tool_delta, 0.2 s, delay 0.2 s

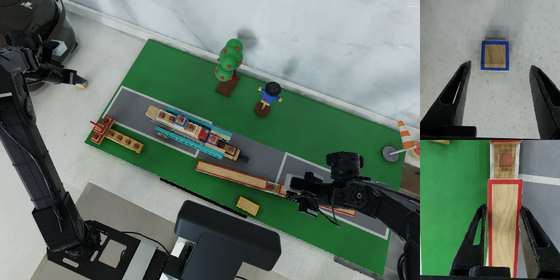R 239 666 42, -38 92 12, 30 0 96, 31. L -478 686 430, 7 92 39, 99 0 -17, 54. Camera 740, 0 96 29, 100 0 0

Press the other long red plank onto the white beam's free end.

R498500508500500500469 L500500500500500500501
